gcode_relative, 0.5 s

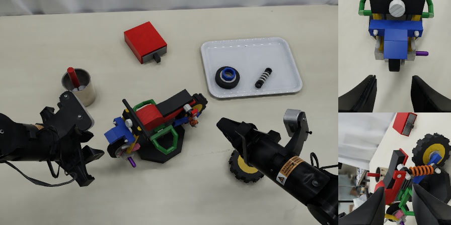R 251 -124 187, 74 56 -37, -7 -48 -88, 28. L 239 141 147, 30 -47 -83, -85 -52 -1, 40. Camera -6 20 737, 47 -5 -88, -4 -100 4

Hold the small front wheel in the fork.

T1 G91 G1 X-38.7 Y40.9 Z-5.9 A-7.4 B-8.3 C16.7 S34.3
T2 G91 G1 X3.7 Y-5.2 Z-9.5 A-0.3 B-0.2 C-0.1 S39.3
